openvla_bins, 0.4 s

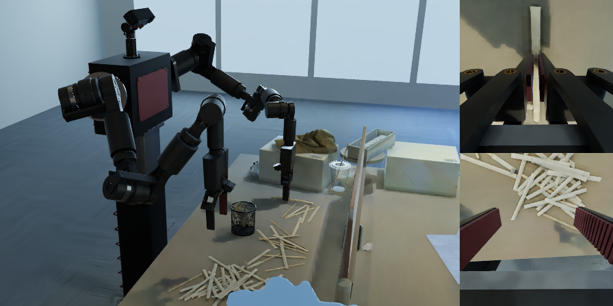R -37 203 1497, 1 93 36, -36 34 -87, 86. L 224 172 2035, -1 94 35, 32 -33 89, 6. Camera 885, 0 -94 -34

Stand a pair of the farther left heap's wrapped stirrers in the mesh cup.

128 128 128 128 128 128 255 106 115 90 117 72 134 0
